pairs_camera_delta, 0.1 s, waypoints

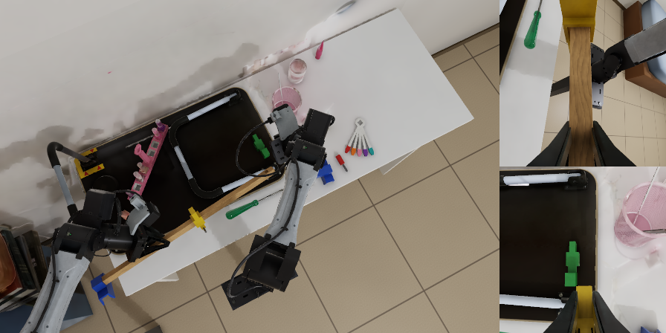R 79 -76 1124, -31 -26 91, 88 -45 18, 12. L -213 182 1026, 80 18 58, 44 48 -76, 16. Camera 1249, 0 -26 -97

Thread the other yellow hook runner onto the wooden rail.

R: position x=+6 y=+1 z=-33 rotation rx=+8.7 ry=-3.3 rz=-3.6 grip=-4 | L: position x=+0 y=+1 z=+0 rotation rx=-0.2 ry=-0.2 rz=-0.1 grip=-16
